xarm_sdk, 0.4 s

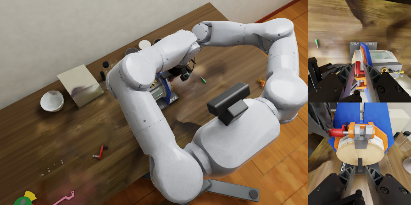R 429 -122 139, -2 71 -71, 100 3 0, 20. L 379 -80 206, 9 9 -99, -6 99 9, 20. Camera -34 286 1134, 35 -23 -91, -56 -83 0
right.set_servo_cartesian([428.5, -122.0, 138.5, 179.7, -45.0, 91.9])
right.set_gripper_position(206)
left.set_servo_cartesian([379.2, -79.6, 205.9, 175.0, 5.5, -177.1])
left.set_gripper_position(207)

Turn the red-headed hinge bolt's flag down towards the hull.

right.set_servo_cartesian([429.0, -125.8, 141.8, 179.6, -45.1, 91.9])
left.set_servo_cartesian([377.5, -81.8, 214.6, 175.3, 5.1, -177.2])
left.set_gripper_position(203)
